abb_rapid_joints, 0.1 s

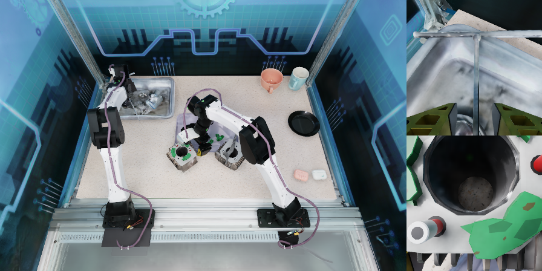R joints 41 136 118 -72 -29 -88, 297 58 64, -33 37 -87, 77 64 -2, 92. L joints 6 138 113 -20 -16 -16, 621 411 89, 65 34 -68, 46 -89 0, 31. Camera -169 2 960, 50 1 -86, 0 -100 -1
T_ROB_R: MoveAbsJ [40.7,136.5,117.6,-71.6,-29.2,-88.2], vmax, fine, tool0;
T_ROB_R: g_MoveTo 92.1;
T_ROB_L: MoveAbsJ [5.7,137.6,113.0,-20.4,-15.8,-16.3], vmax, fine, tool0;
T_ROB_L: g_MoveTo 31.5;

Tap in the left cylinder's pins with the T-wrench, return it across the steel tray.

T_ROB_R: MoveAbsJ [40.8,136.2,117.6,-71.1,-29.4,-87.9], vmax, fine, tool0;
T_ROB_R: g_MoveTo 93.0;
T_ROB_L: MoveAbsJ [5.7,140.6,113.7,-19.7,-15.9,-16.1], vmax, fine, tool0;
T_ROB_L: g_MoveTo 31.1;
